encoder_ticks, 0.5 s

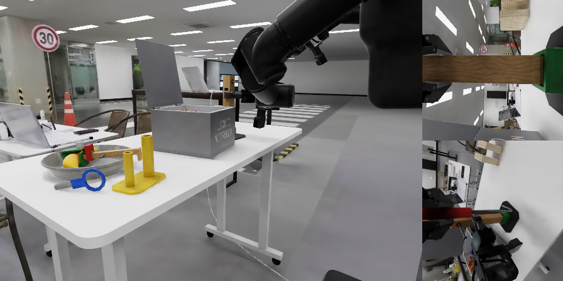R joints -52 -97 41 -137 75 -40 8, 403 -245 320, 62 45 -64, -58 82 1, 18. L joints -59 8 -99 -78 -123 17 -77, 547 -97 185, 100 -4 0, 4 100 0, 36. Camera -48 826 240, 59 -78 -23, -80 -60 0
1461,946,2518,494,2906,1591,2144,18,1376,2134,919,1162,651,2246,1176,36

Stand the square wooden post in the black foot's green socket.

1461,946,2518,494,2906,1591,2144,4,1417,2126,945,1200,616,2247,1205,22
